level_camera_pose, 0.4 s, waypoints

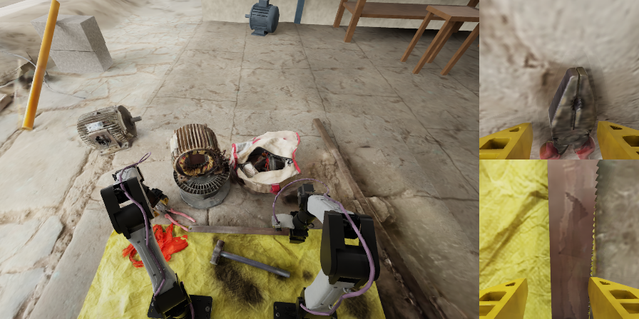R 221 816 326, -18 98 -3, 4 4 100, 45. L -337 837 442, 31 95 -1, 48 -14 87, 46. Camera 828, 1 75 66, 100 -2 0
R555704332482598497504504600045 L416709360531595499548486587046

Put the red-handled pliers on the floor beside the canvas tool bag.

R556706333483599499504501600040 L416712361531595499548485586039
